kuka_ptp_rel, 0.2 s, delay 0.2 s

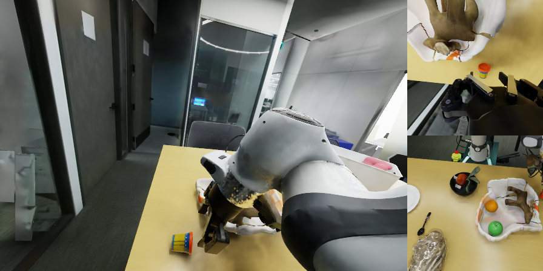R joints 9 6 40 -138 -14 160 -29, 364 445 97, 20 24 -95, -98 4 -20, 72. Camera 106 520 441, 93 -14 -33, -9 -98 16

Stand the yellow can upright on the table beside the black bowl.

PTP_REL {A1 0.16, A2 -0.13, A3 -0.09, A4 0.01, A5 0.37, A6 -0.07, A7 -0.23}
GRIP(72.5)
